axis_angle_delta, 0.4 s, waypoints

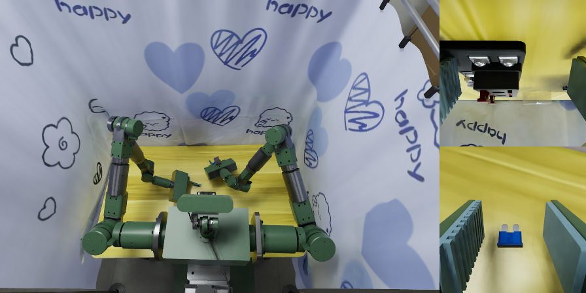R 453 6 40, 69 32 -65, 41 -91 -1, 38. L 280 86 22, 0 -80 -60, 100 0 0, 66. Camera -158 -47 1252, 50 2 -86, 3 -100 -1

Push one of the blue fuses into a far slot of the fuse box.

right position: -0.4 -0.1 -0.3; rotation: 0.42 -0.91 0.01 15.8; gripper: 3.8
left gripper: 6.6
